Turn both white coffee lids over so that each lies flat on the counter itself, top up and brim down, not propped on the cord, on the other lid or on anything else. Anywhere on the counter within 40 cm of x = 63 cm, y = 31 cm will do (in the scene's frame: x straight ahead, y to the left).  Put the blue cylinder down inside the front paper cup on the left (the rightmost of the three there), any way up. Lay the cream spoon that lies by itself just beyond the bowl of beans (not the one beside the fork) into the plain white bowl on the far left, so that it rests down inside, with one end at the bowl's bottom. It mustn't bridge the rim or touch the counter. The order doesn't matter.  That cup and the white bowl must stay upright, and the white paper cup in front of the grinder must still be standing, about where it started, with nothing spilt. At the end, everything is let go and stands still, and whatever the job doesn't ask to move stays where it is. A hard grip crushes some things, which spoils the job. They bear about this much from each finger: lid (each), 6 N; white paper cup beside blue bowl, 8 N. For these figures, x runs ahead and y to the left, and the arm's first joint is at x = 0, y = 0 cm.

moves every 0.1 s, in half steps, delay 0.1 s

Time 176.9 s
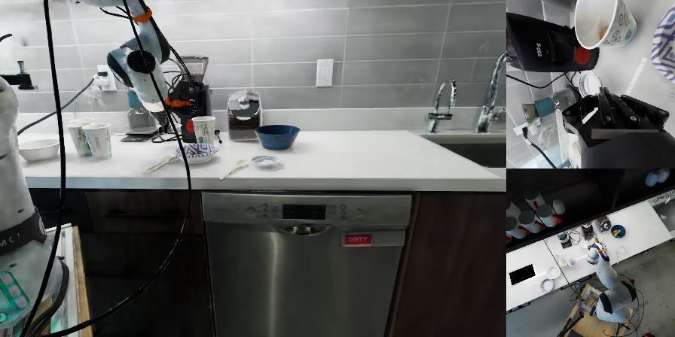C519 R421552508490566574509575435007e408434386

R520460399514502502500
R526460398516500501500
R529462397520498499500
R535462391521498498500
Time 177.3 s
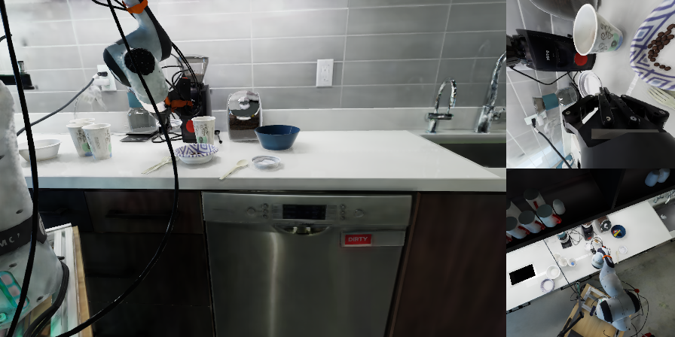C519 R425548497489561579509580440007e404429376

R530468407517498498500
R539470410520496496500
R546472415525490491500
R556476412528486490500
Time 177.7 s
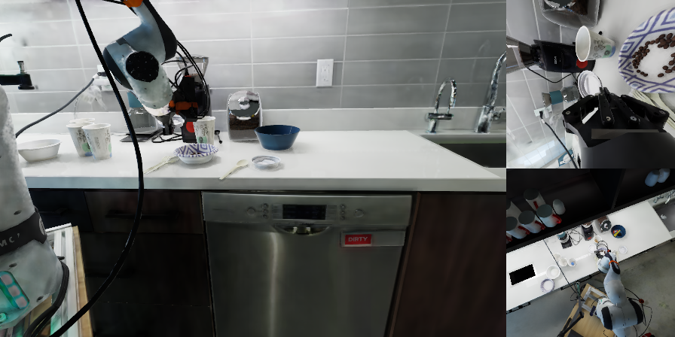C519 R431545488488554583511584447007e401427368

R570482414531484486500
R575488420532482483500
R561490436528484485500
R561494443528482485500
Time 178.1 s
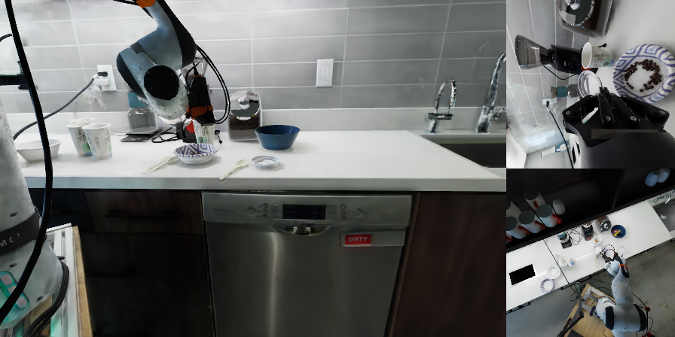C519 R442543479484542590521590462007e403426364

R563500449529480482500
R555504458525482487500
R567508460526482484500
R574508465527482483500
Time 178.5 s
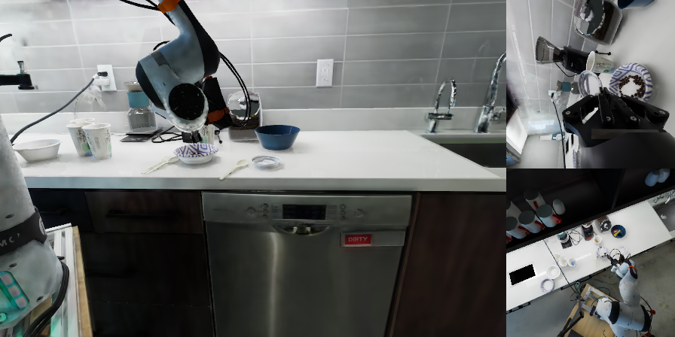C519 R451541472478530593532592477007e410427364

R571506472526484484500
R579510474525484483500
R585512478524486481500
R585510480523486479500
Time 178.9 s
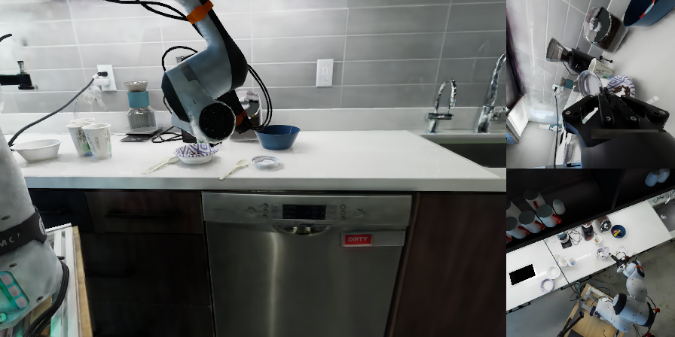C519 R463542466473520594544590494007e421431368

R591512484522488477500
R595514487520488474500
R597514487519490472500
R599514491519492472500
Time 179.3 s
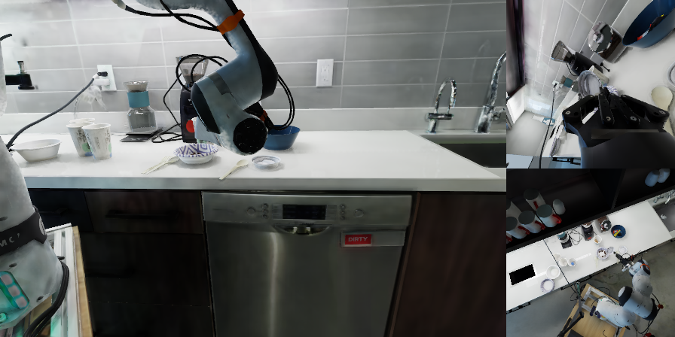C519 R475543464471515594554584504007e431436370

R600514493519492472500
R600514493518494470500
R572512496514494479500
R572512496514494479500
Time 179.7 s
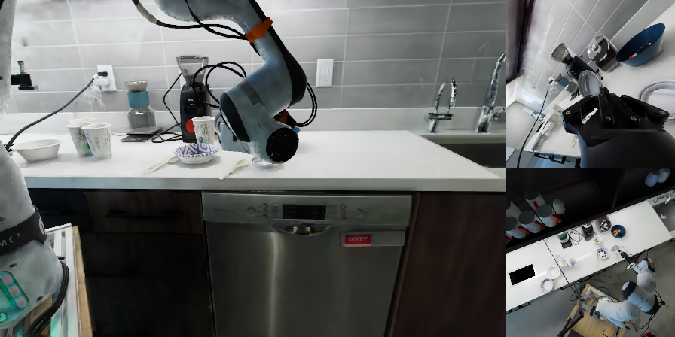C519 R490544463471512595567574511007e440442372

R576510494515494476500
R589508494517494473500
R569506493512496480500
R573508493514496479500
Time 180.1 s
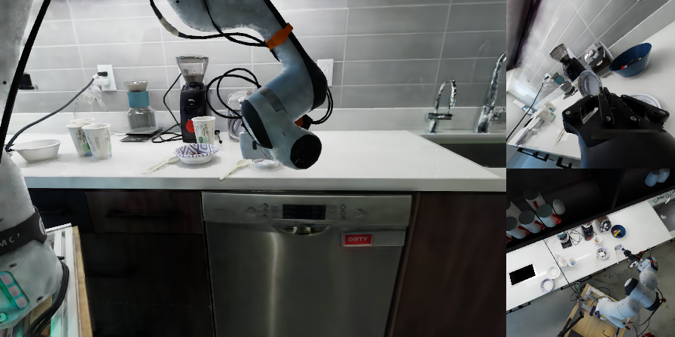C519 R503546462471509595576562517007e448449373

R578510493515494476500
R588510492516494474500
R571508492513494482500
R572510491514494479500
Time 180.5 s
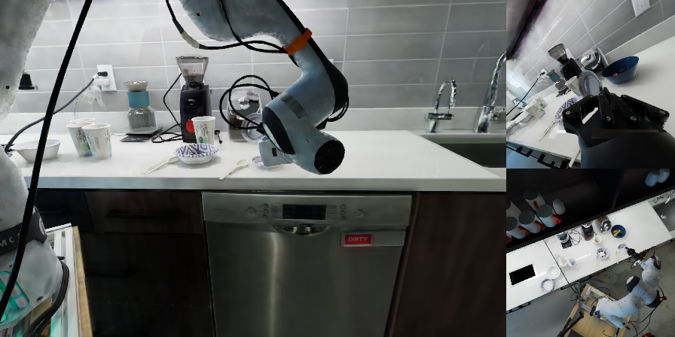C519 R512547461471508595583552521007e453454373

R578510493515494476500
R591510493517494473500
R571508492512494480500
R575510492514494479500
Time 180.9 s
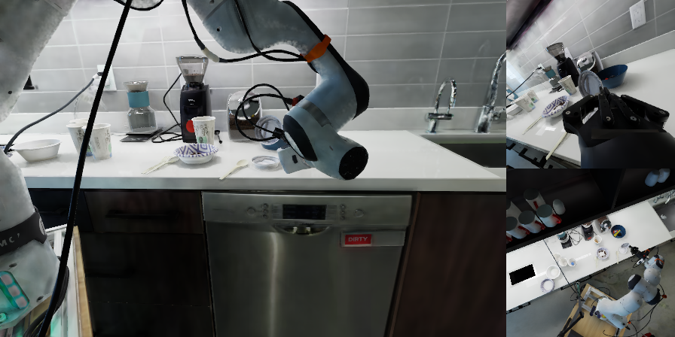C519 R523548461471506595588540525007e459462373

R579510492515494476500
R587508493517494476500
R572508491512494480500
R565508491511494483500
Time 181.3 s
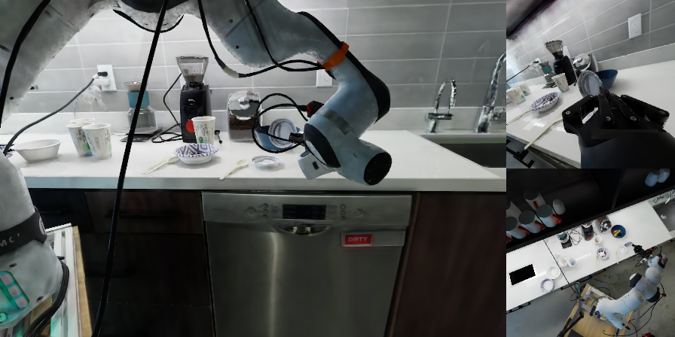C519 R535550460470504595593526528007e465471373

R557506493512494485500
R551504494510496485500
R546502494510496488500
R540500495509496491500
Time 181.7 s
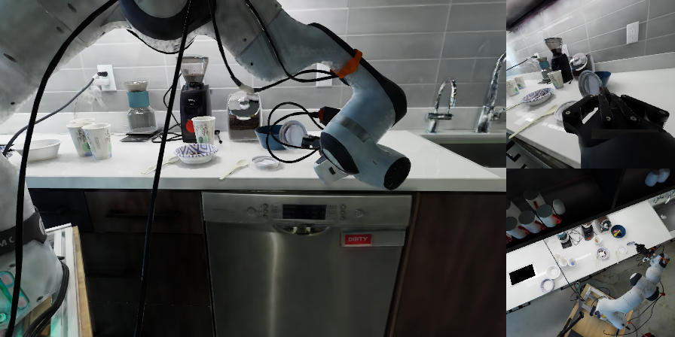C519 R542551459470503595594518529007e468479372

R533498494510496493500
R530498493508496494500
R528498492508498494500
R528496492506498495500
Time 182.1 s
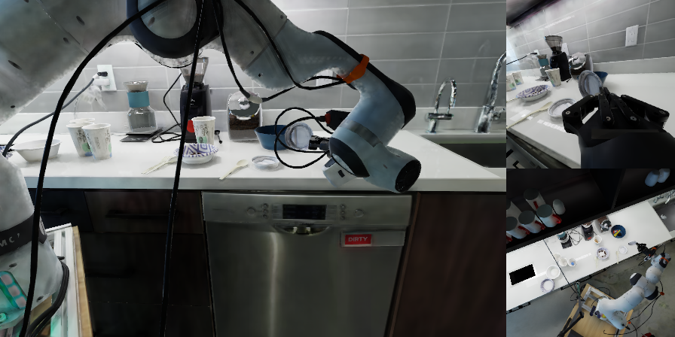C519 R546552459469502595594512531007e470485372

R526496493506498495500
R520494494522498452500
R512494494534498414500
R508494494532498420500
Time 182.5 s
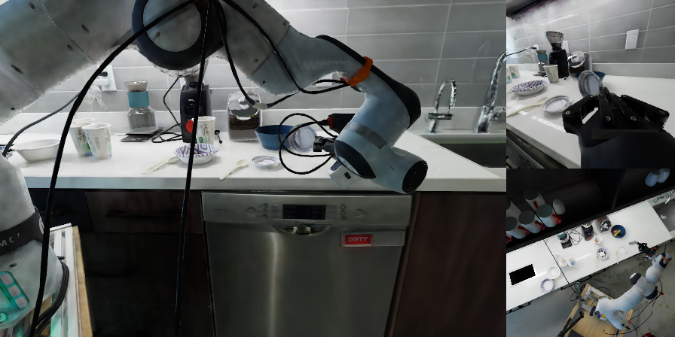C519 R549552459468502595594492532007e471488371

R505492493538498404500
R505490493543498392500
R505488493535498412500
R505490493538498401500
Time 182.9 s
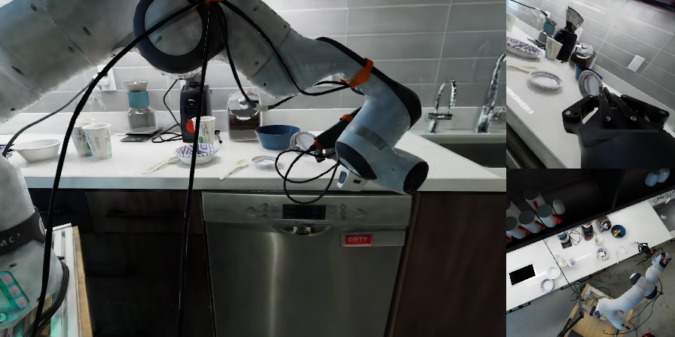C519 R549553459468502595580448528007e472489371

R505490493543498392500
R505490493537498411500
R505490493540498400500
R505490493544498389500
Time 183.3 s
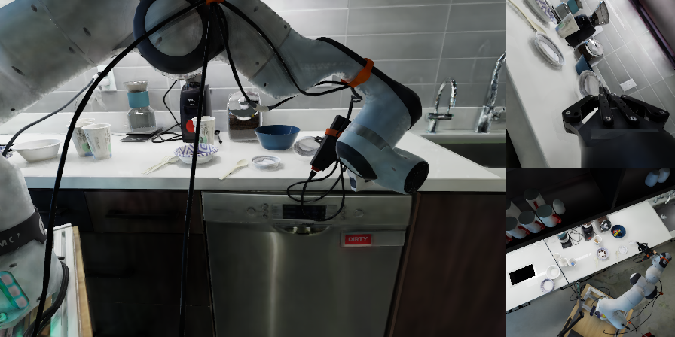C519 R549553459468502595538409515007e472489371

R505490493537500411500
R505488493525500444500
R505488493514500475500
R503488494509500491500
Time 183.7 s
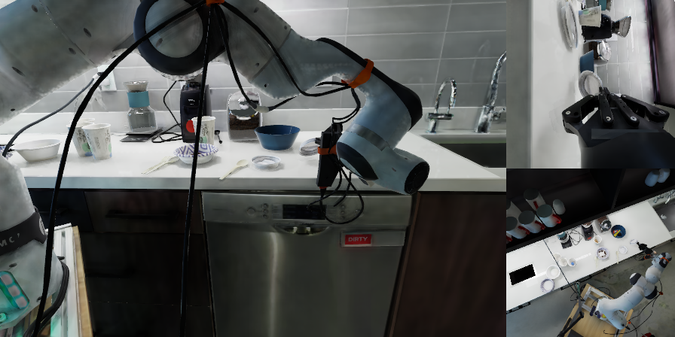C519 R549553459468502595502400503007e472489371

R503488494507500496500
R503488494
R503490494
R502494495
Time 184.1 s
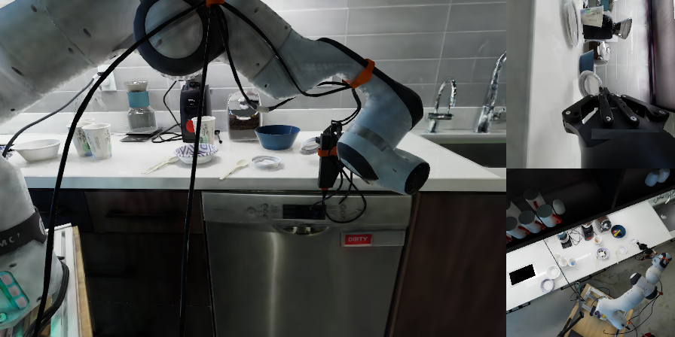C519 R549552459468501595500400501007e472489371

hold
hold
hold
hold
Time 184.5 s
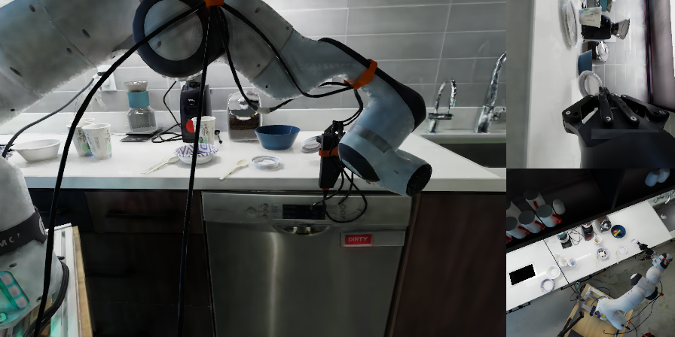C519 R550551458468499595500400499007e472490370

hold
hold
hold
R503500496490500498533
R504500491484500495533
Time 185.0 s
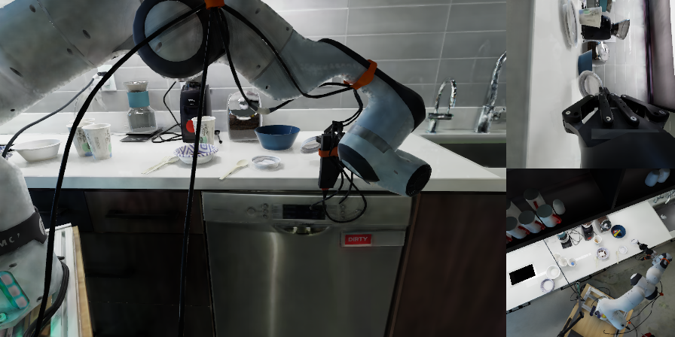C519 R549551458467500595500400500010e472490370

R507512487469500492530
R510524484457502487521
R512534485446504483512
R510536488442506483500
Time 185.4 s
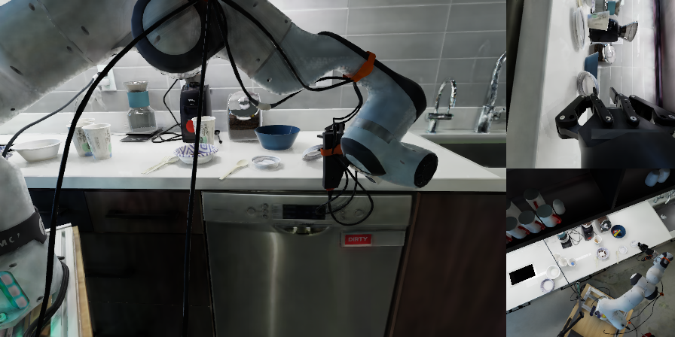C519 R550555456465515593493401514041e471487372

R505540488442508483500
R502544486442508483500
R499544485442510485500
R497544481442510485500
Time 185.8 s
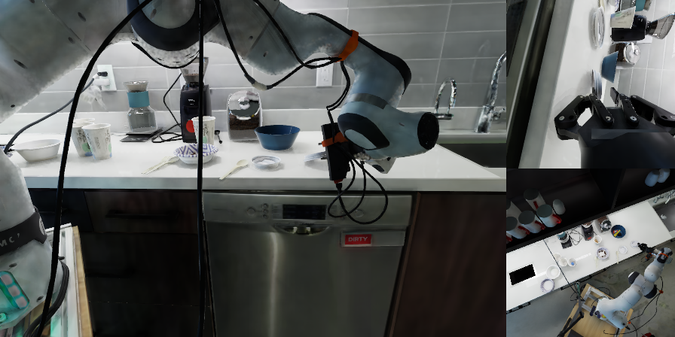C519 R552563455468543585483410539041e468482377

R500524470459510490500
R504502460474510493500
R505492459487510498500
R511472444493510499500
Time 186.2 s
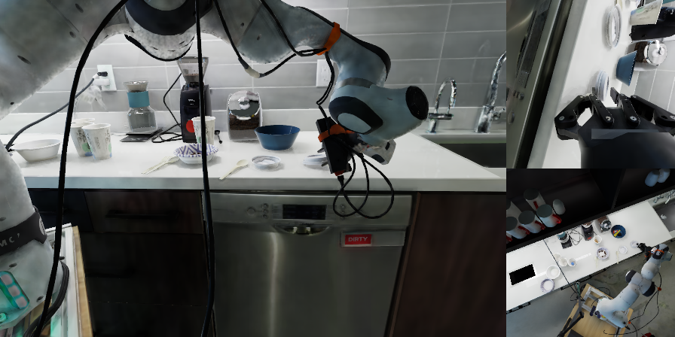C519 R552566453471557577479418553041e465478381

R513454439494510501500
R506456452496508502500
R498460465497506504500
R489472479498506505500
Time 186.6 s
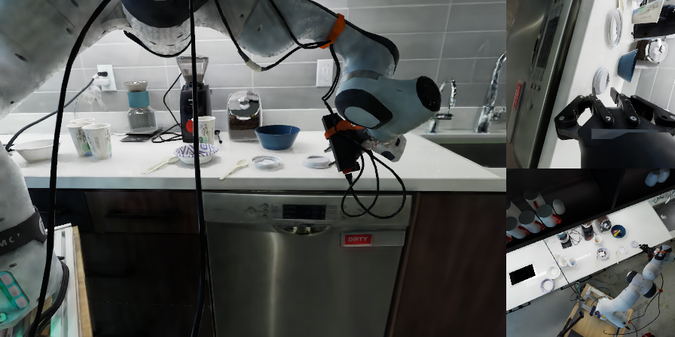C519 R556563447473559577478419555041e465476379

R485482488498504505500
R484486490498504505500
R484486490497504504500
R485488490497504504500
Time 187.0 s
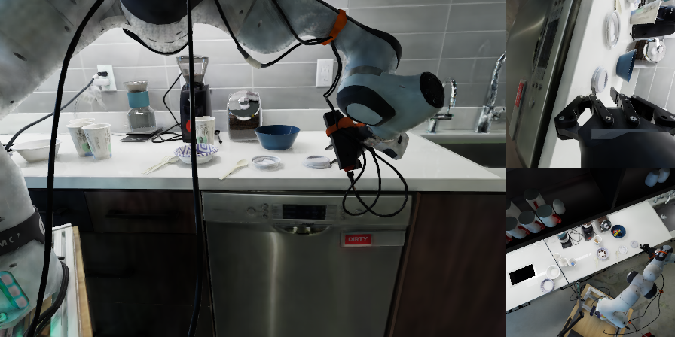C519 R556562447473558577479419555041e465475379

R486492491
R490498494
R495504498
R500508500
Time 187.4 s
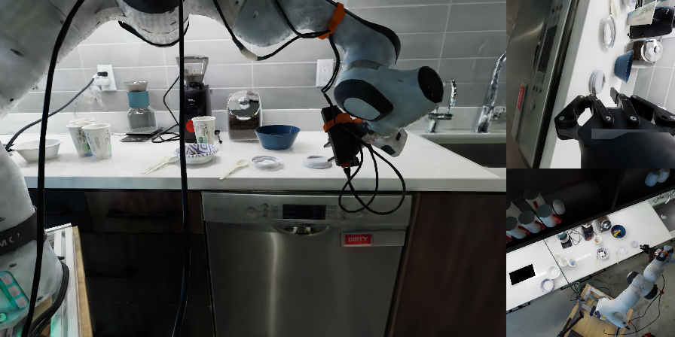C519 R553560445473558577481419555041e463472378

R504508500
R507506501
R510504502
R508504503
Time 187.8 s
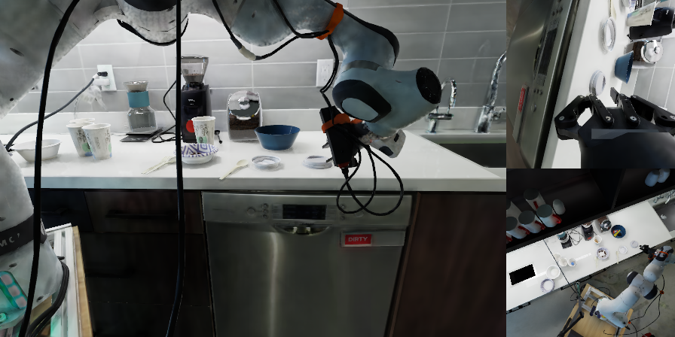C519 R553560445473559576482419556041e463471379

R508504503
R508502503
R506502503
R506502503
R504502503
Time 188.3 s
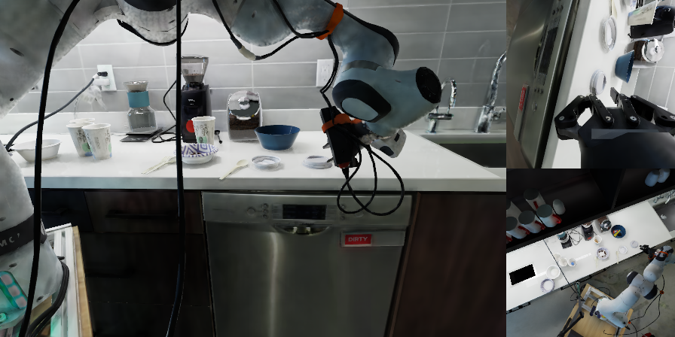C519 R553560445473559576482419556041e463471379

R504502503
R504502503
R504502503
R504502503
R503502501
R503504501
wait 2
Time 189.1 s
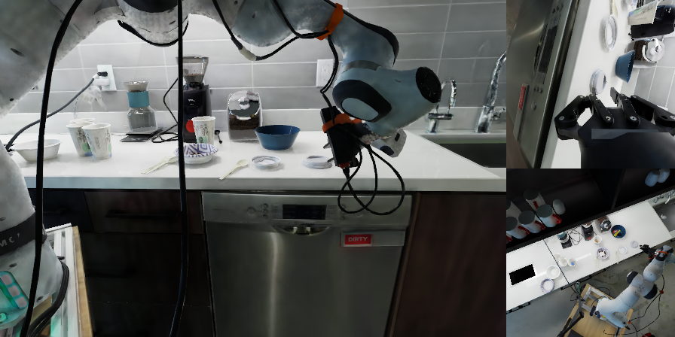C519 R554561446474559576481419556041e463472379

hold
hold
R502496499
R499496498
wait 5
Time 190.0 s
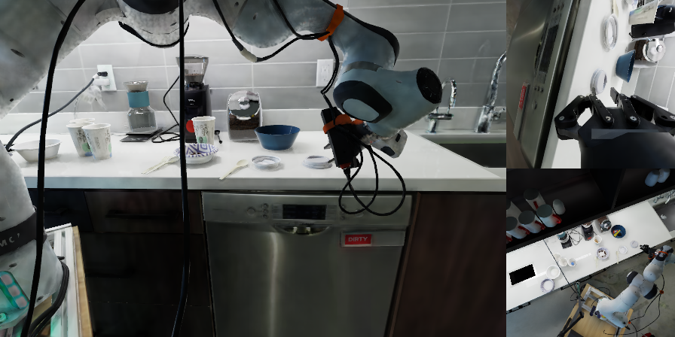C519 R554561445474559576481419556041e463472379

hold
R484490486487500496485
R470484473470500491485
R470484473460530523489
R471480484456562559500
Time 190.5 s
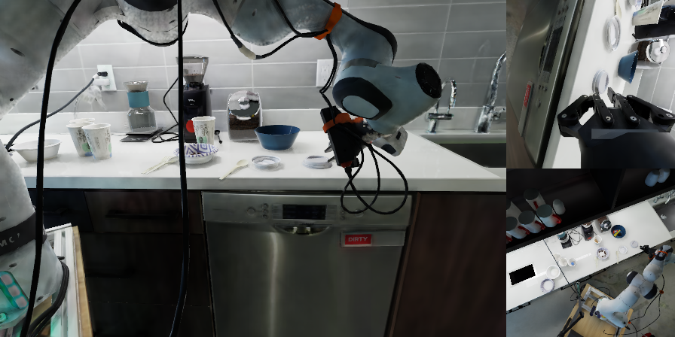C519 R554561444474564573481423561027e462471379

R474484489457588586500
R479496486457600599500
R483502484457606604500
R486502487458610605500
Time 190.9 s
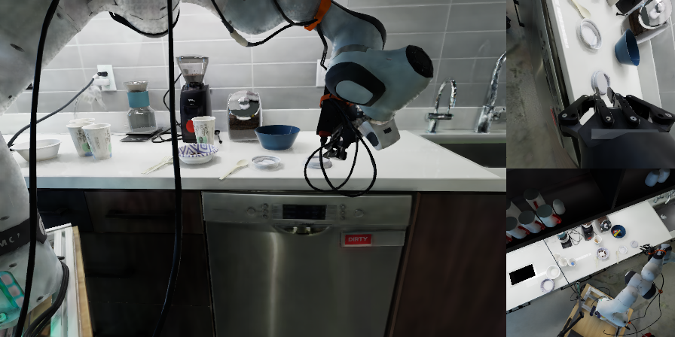C519 R552559443476568569544445571026e459467382

R486498491459612607500
R487494498460612609500
R488492499462614608500
R487492500463614610500
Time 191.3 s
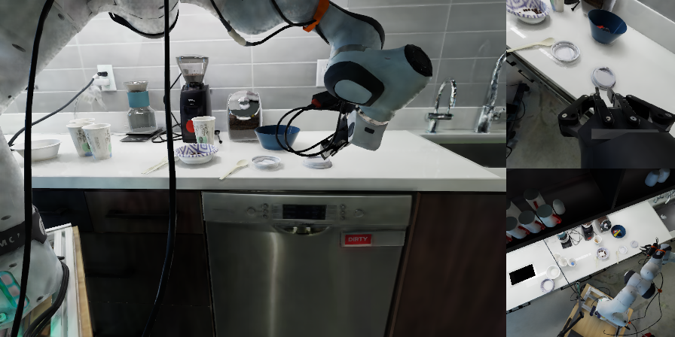C519 R552560442476570567592494538026e458466383

R487494500464612607500
R487494500475582581500
R487494500475582581500
R486494498474590588500
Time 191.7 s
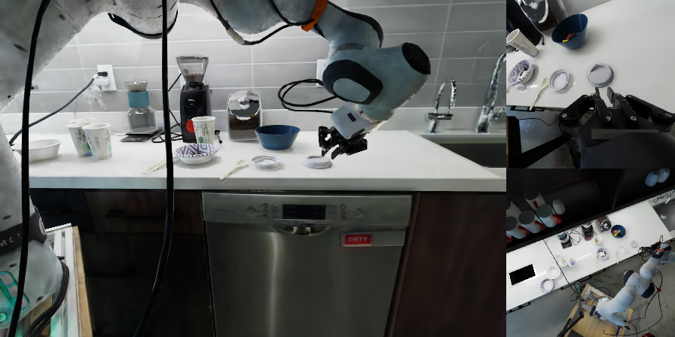C519 R552559442477571567592539490026e457466384

R486494498470602602500
R455496501475580581500
R426500501481554558500
R400500503487534540500
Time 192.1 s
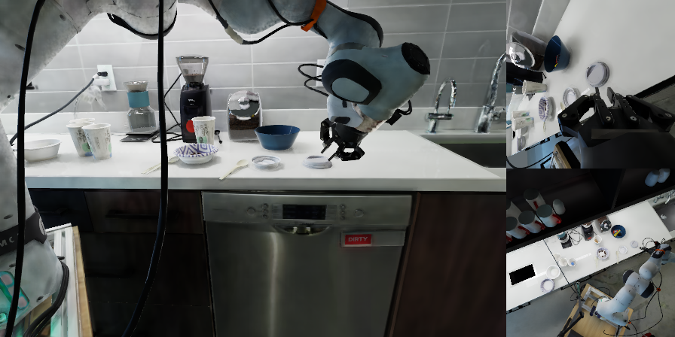C519 R551560442477571567561564453026e456465385

R411492502495520525500
R407486499494518519500
R404484494493520517500
R398486490493520517500
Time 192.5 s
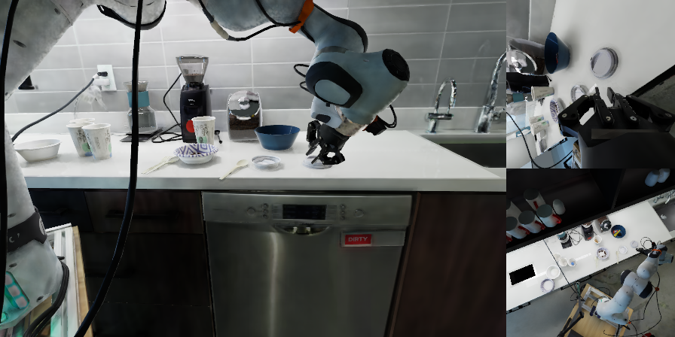C519 R540562443473570566546569445026e451461388

R409486491494516514500
R416486490495514512500
R426488489494514510500
R433488488494512510500
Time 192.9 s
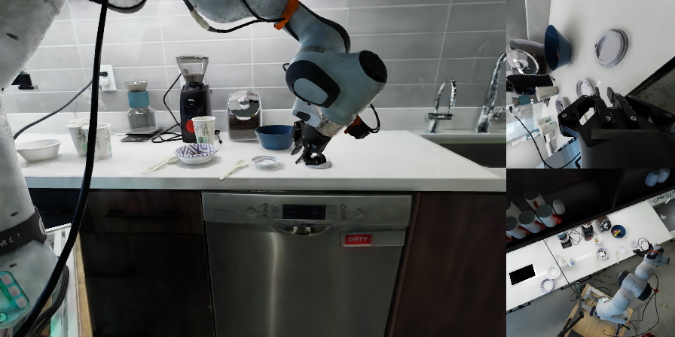C519 R529562443472570566538571441026e445454388

R439488487493512508500
R446488488495510507500
R455488487494508505500
R460488487494506505500
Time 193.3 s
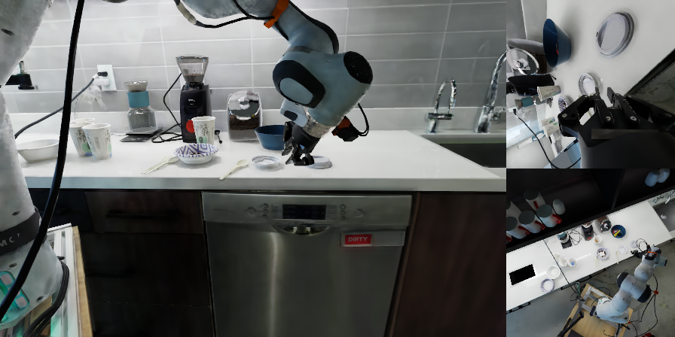C519 R523562443472570566533571438026e441450387

R464490487496506505500
R465490489496506505500
R465490489496508505500
R472490490495506503500
